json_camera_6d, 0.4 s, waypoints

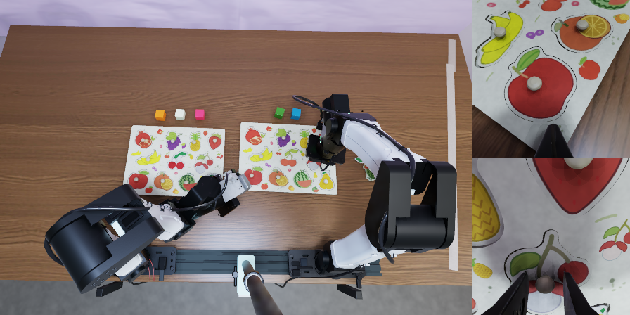R 244 1 813, 0 28 96, 97 22 -6, 24. L 13 85 785, 70 -22 68, 50 83 -24, 0. Camera 795, 1 -29 -96
{"right": {"position": [0.244, 0.001, 0.813], "rotation": [0.230, -0.933, 0.275, 0.973, 0.222, -0.061], "gripper": 0.024}, "left": {"position": [0.013, 0.085, 0.785], "rotation": [0.517, -0.505, -0.691, 0.497, 0.834, -0.239], "gripper": 0.000}}

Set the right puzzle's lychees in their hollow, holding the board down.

{"right": {"position": [0.253, -0.009, 0.773], "rotation": [0.286, -0.917, 0.277, 0.958, 0.276, -0.078], "gripper": 0.025}, "left": {"position": [0.002, 0.097, 0.800], "rotation": [0.569, -0.529, -0.630, 0.504, 0.829, -0.242], "gripper": 0.000}}
